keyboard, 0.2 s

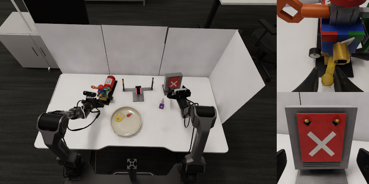R 269 908 638, -13 21 97, 99 1 13, 94. L -264 937 560, 17 64 75, 98 0 -22, 18. Camera 1028, 1 83 55, 100 -1 0

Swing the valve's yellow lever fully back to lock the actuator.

L> a4 w3 x1
